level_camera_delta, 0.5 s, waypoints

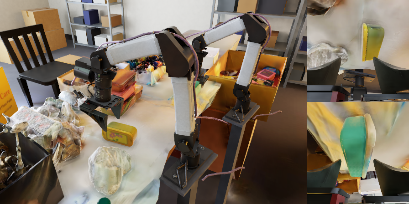R 221 518 1067, -7 100 4, -87 -8 49, 86. L -162 472 659, -16 99 3, 38 3 92, 86. Camera 589, 0 51 86, 100 0 0

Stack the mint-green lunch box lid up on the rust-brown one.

R500497504504500499421 L500500500500500500501
